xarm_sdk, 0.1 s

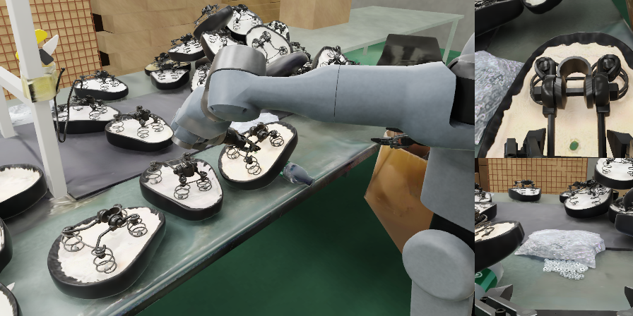R 367 -217 176, 96 13 -24, 14 -99 2, 103. L 625 79 126, 14 -85 -51, -98 -6 -17, 59. Camera -161 756 661, 69 -53 -49, -61 -79 1
right.set_servo_cartesian([366.5, -217.3, 175.7, 175.7, -76.0, 12.4])
right.set_gripper_position(850)
left.set_servo_cartesian([624.9, 79.3, 125.6, -161.7, -57.3, -102.1])
left.set_gripper_position(483)

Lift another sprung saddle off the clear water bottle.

right.set_servo_cartesian([366.7, -217.6, 175.7, 175.5, -76.1, 12.5])
left.set_servo_cartesian([625.5, 78.8, 126.8, -160.9, -57.4, -102.7])
left.set_gripper_position(146)
